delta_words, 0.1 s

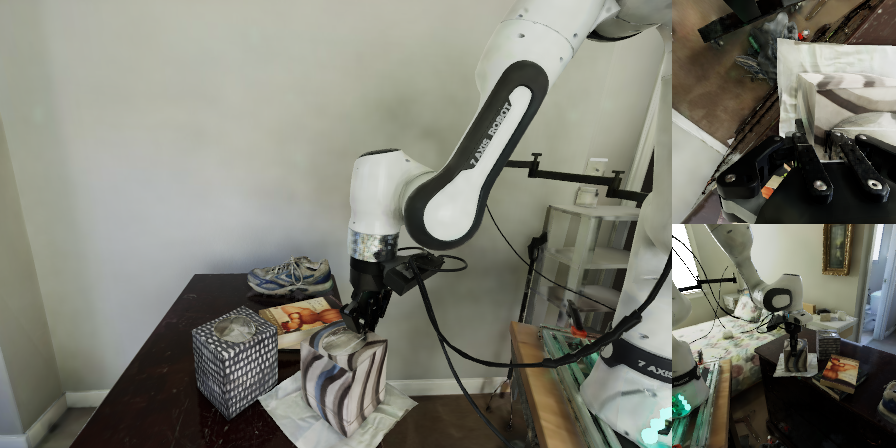R 72 364 509, 0 100 -1, -65 -1 -76, 21. Camera 477, 1 27 96, 100 -5 0

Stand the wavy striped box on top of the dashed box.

R left 7 down 5 away 3 tipaway 1 close 20
